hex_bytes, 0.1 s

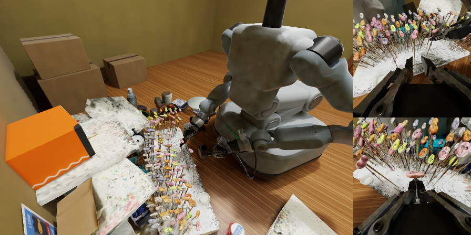R 24 718 649, -57 64 -52, -67 0 74, 3. L 153 686 560, -88 47 9, 10 0 100, 22. Camera 890, 0 61 79, 100 0 0

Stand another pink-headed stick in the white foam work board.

7B9802838800800800FFF800800800800800800C76
